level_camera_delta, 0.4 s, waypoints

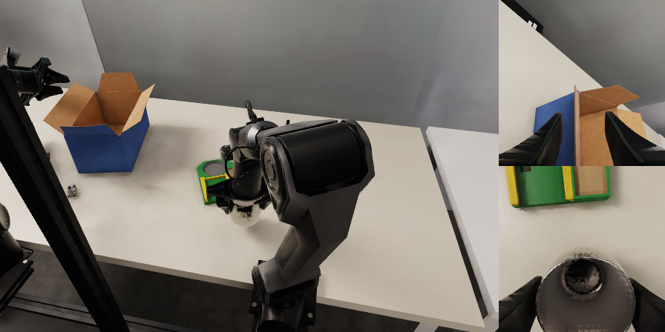R -4 554 527, -3 97 24, 99 0 14, 74. L -525 443 882, 52 44 73, 66 -75 -2, 40. Camera 630, 1 64 77, 100 -1 0

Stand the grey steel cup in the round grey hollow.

R438466646496495500493 L500500500500500500499
